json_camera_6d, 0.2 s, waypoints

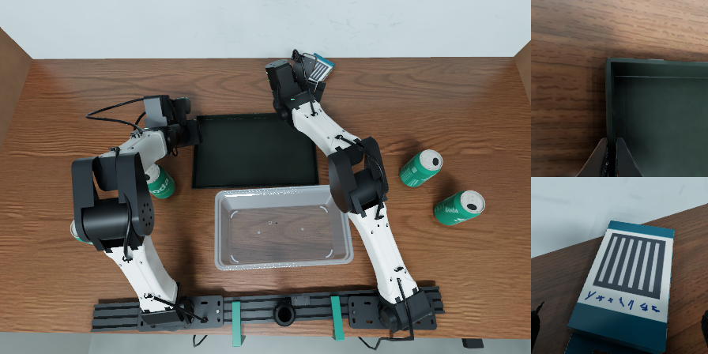R 115 -294 907, 36 -58 73, 91 37 -16, 100. L -208 -134 896, 23 -23 95, 96 -10 -26, 6. Camera 808, -2 -35 -94
{"right": {"position": [0.115, -0.294, 0.907], "rotation": [0.180, -0.722, -0.668, 0.914, 0.374, -0.158], "gripper": 0.100}, "left": {"position": [-0.208, -0.134, 0.896], "rotation": [-0.158, -0.968, -0.197, 0.960, -0.104, -0.259], "gripper": 0.006}}

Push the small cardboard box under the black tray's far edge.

{"right": {"position": [0.115, -0.294, 0.907], "rotation": [0.181, -0.721, -0.669, 0.914, 0.374, -0.156], "gripper": 0.101}, "left": {"position": [-0.209, -0.135, 0.892], "rotation": [-0.140, -0.969, -0.205, 0.962, -0.084, -0.259], "gripper": 0.000}}
